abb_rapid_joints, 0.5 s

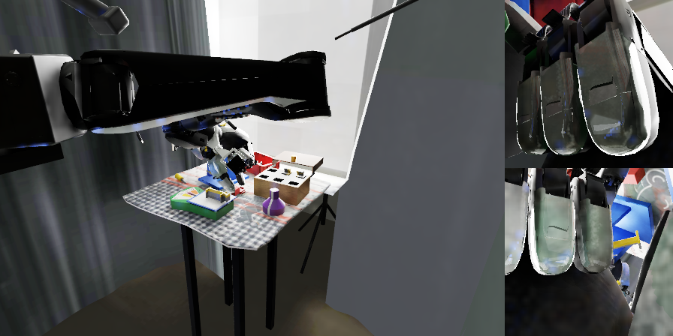R joints -17 -72 26 -78 -86 7, 332 -126 98, -2 28 -96, -100 -8 0, 29, tips 52 101 66, 58 49 73, 21 78 1, 33 77 -15, 45 76 -30. L joints 22 -65 88 -64 17 93, 499 153 74, -27 -78 -56, 96 -18 -21, 12, tips 28 -99 67, 31 -62 74, 12 -85 1, 27 -83 -11, 43 -81 -24. Camera -200 -564 416, 75 55 -37, 59 -81 0
T_ROB_R: MoveAbsJ [-17.3,-72.4,26.3,-77.6,-86.2,7.3], vmax, fine, tool0;
T_ROB_R: g_MoveTo 29.5;
T_ROB_R: Set_thumb [52.2,101.1,65.9];
T_ROB_R: Set_index [58.1,49.0,72.7];
T_ROB_R: Set_middle [21.4,78.4,1.3];
T_ROB_R: Set_ring [33.1,76.6,-14.6];
T_ROB_R: Set_little [45.5,76.0,-30.3];
T_ROB_L: MoveAbsJ [21.8,-65.4,88.0,-63.9,16.6,93.0], vmax, fine, tool0;
T_ROB_L: g_MoveTo 12.5;
T_ROB_L: Set_thumb [28.4,-98.7,67.2];
T_ROB_L: Set_index [30.7,-61.8,73.7];
T_ROB_L: Set_middle [11.7,-84.8,1.2];
T_ROB_L: Set_ring [27.5,-83.1,-11.3];
T_ROB_L: Set_little [43.3,-81.3,-23.8];

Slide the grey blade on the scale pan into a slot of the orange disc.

T_ROB_R: MoveAbsJ [-21.2,-93.1,39.1,-79.8,-93.9,12.2], vmax, fine, tool0;
T_ROB_R: g_MoveTo 35.4;
T_ROB_R: Set_thumb [52.3,100.9,65.9];
T_ROB_R: Set_index [58.0,49.8,72.4];
T_ROB_L: MoveAbsJ [11.2,-57.4,78.3,-34.1,21.9,65.5], vmax, fine, tool0;
T_ROB_L: g_MoveTo 0.0;
T_ROB_L: Set_thumb [28.4,-98.8,67.2];
T_ROB_L: Set_index [30.7,-62.4,73.5];
